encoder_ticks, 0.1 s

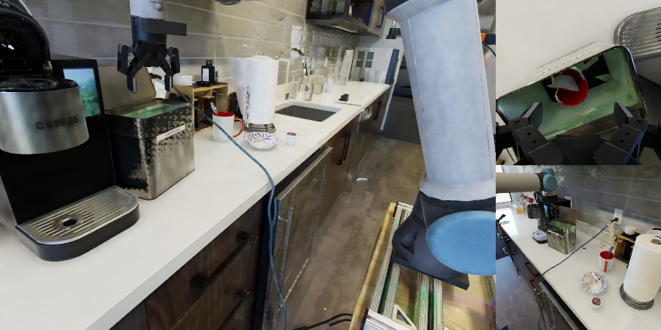R joints -177 -66 69 -98 -91 196, 677 172 262, 8 -1 -100, 22 98 1, 85. Camera 124 636 378, 45 -79 -41, -85 -52 6
39,1300,2830,938,1018,4278,85

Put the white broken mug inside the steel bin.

36,1292,2832,943,1019,4277,85
